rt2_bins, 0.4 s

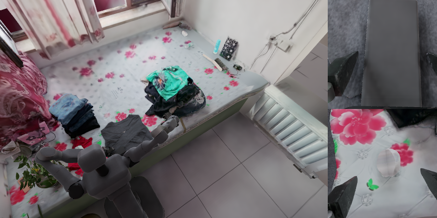R 244 -678 142, 50 0 -86, 0 -100 0, 88. L 269 -122 20, 7 -61 -79, -99 -11 0, 88. Camera -528 -175 1701, 49 -31 -82, -54 -84 0

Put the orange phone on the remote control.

0 128 128 128 128 128 128 0 127 136 148 130 128 128 0
